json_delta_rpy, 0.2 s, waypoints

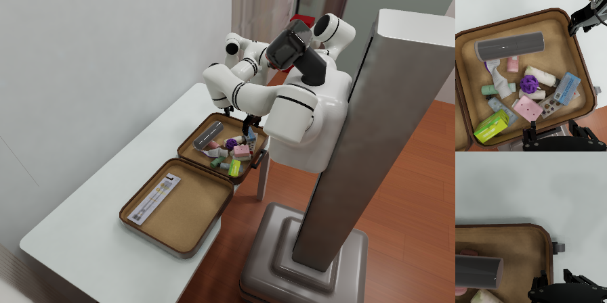R 360 -266 85, 1 0 -100, -6 -100 0, 33. L 196 -109 159, 7 -7 -99, -33 -94 4, 58. Camera -72 711 894, 29 -64 -71, -91 -42 0

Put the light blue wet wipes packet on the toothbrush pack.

{"right": {"position": {"x": -1.9, "y": 1.1, "z": -35.9}, "rotation": {"roll": 0.5, "pitch": 0.5, "yaw": 0.1}, "grip": 0.00}, "left": {"position": {"x": 6.1, "y": -20.6, "z": -15.2}, "rotation": {"roll": -3.6, "pitch": -5.0, "yaw": -14.2}, "grip": 0.93}}
